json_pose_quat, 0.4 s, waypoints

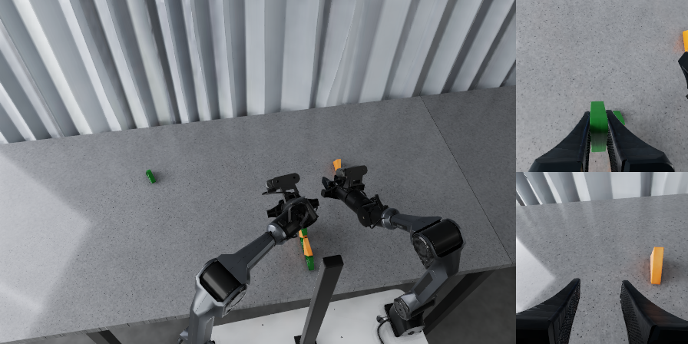R 422 -191 87, 89 21 -41, 14 -97 -21, 39. L 317 -18 151, 60 -2 -80, 4 -100 5, 13. Camera -319 202 1206, 59 -12 -80, -21 -98 0
{"right": {"position": [0.422, -0.191, 0.087], "rotation": [0.126, -0.840, -0.002, -0.528], "gripper": 0.039}, "left": {"position": [0.317, -0.018, 0.151], "rotation": [0.017, 0.948, 0.025, 0.315], "gripper": 0.013}}

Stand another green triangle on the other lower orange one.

{"right": {"position": [0.453, -0.220, 0.104], "rotation": [0.069, -0.786, 0.020, -0.614], "gripper": 0.040}, "left": {"position": [0.264, -0.041, 0.157], "rotation": [0.015, 0.950, 0.003, 0.311], "gripper": 0.000}}
